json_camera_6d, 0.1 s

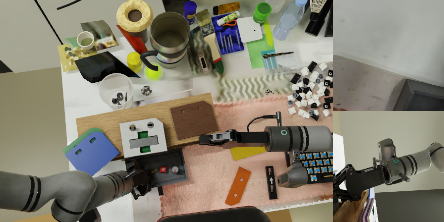R 85 64 807, -100 2 1, -1 -30 -95, 15. L -48 165 957, 38 1 93, -48 -85 21, 5. Camera 989, 0 -27 -96
{"right": {"position": [0.085, 0.064, 0.807], "rotation": [0.013, 0.955, -0.297, -0.011, -0.297, -0.955], "gripper": 0.015}, "left": {"position": [-0.048, 0.165, 0.957], "rotation": [-0.793, 0.521, 0.317, -0.478, -0.854, 0.207], "gripper": 0.005}}

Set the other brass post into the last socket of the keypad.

{"right": {"position": [0.072, 0.065, 0.793], "rotation": [-0.087, 0.907, -0.411, -0.070, -0.417, -0.906], "gripper": 0.011}, "left": {"position": [-0.054, 0.168, 0.943], "rotation": [-0.795, 0.508, 0.332, -0.479, -0.861, 0.171], "gripper": 0.000}}
